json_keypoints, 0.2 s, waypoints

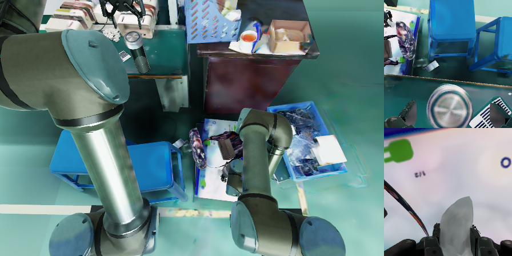R 303 -195 225, 3 13 -99, -96 27 1, 36. L 715 267 1035, -18 3 -98, -9 99 4, 88. Camera 71 7 1531, 40 1 -91, 1 -100 -1
{"right": {"points": [299.0, -210.3, 344.3, 329.7, -202.5, 225.1, 275.5, -187.0, 225.5]}, "left": {"points": [736.2, 264.1, 1152.7, 710.1, 320.8, 1037.0, 720.3, 213.8, 1032.3]}}

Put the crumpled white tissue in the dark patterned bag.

{"right": {"points": [354.7, -190.9, 356.0, 366.9, -176.7, 237.0, 346.9, -173.2, 237.1]}, "left": {"points": [736.4, 264.1, 1152.5, 710.2, 320.7, 1036.8, 720.4, 213.7, 1032.1]}}
